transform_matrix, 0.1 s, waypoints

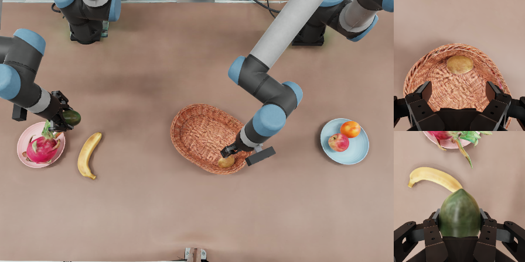R 535 -426 229, 0 11 -99, -99 -11 -1, 51. L 621 159 162, 9 -19 -98, 44 -87 21, 80. Camera 824 33 1084, -29 -1 -96, -3 100 -1
right matrix: 0.113 -0.994 0.002 0.535 -0.988 -0.112 0.106 -0.426 -0.105 -0.014 -0.994 0.229; gripper: 0.051
left matrix: 0.895 0.437 0.088 0.621 0.446 -0.875 -0.189 0.159 -0.006 0.208 -0.978 0.162; gripper: 0.080

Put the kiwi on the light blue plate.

right matrix: 0.025 -1.000 0.012 0.540 -0.992 -0.024 0.126 -0.539 -0.126 -0.015 -0.992 0.221; gripper: 0.012
left matrix: 0.893 0.442 0.090 0.622 0.451 -0.873 -0.184 0.155 -0.003 0.205 -0.979 0.157
